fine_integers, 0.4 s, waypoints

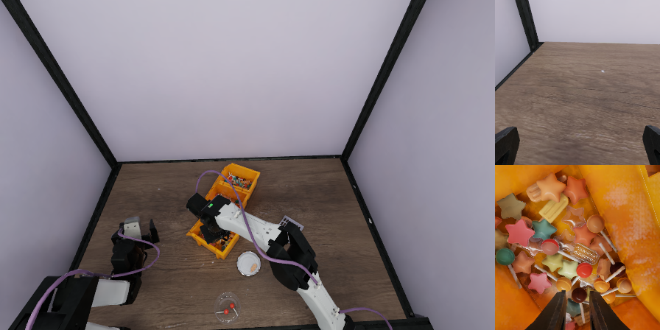R 330 44 57, 19 2 -98, 45 -89 7, 16. L 361 331 97, 95 21 -23, 20 -98 -5, 87. Camera -55 -30 873, 66 -5 -75, -5 -100 1
33001,4420,5741,30118,7352,2958,1601,36074,33121,9747,-23357,-1924,-18340,8743

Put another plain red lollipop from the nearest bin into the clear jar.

34140,4100,4102,30177,6984,2936,1564,36072,33136,9748,-23352,-1921,-18335,8760
